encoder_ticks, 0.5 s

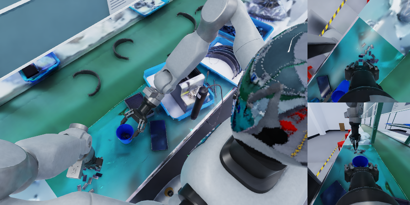R joints -145 -64 60 100 80 24 -14, 396 56 85, 3 85 -53, 100 -4 0, 73. L joints 118 61 -41 -114 68 -31 -2, 369 239 61, -1 0 -100, 78 63 -1, 20. Camera 37 236 964, 37 -38 -85, -71 -70 0
396,1314,2731,3186,2958,2326,1893,73,3396,2738,1577,747,2824,1698,2026,20

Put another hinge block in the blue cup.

396,1314,2731,3186,2958,2326,1893,60,3311,2863,1506,755,2228,1696,2202,16
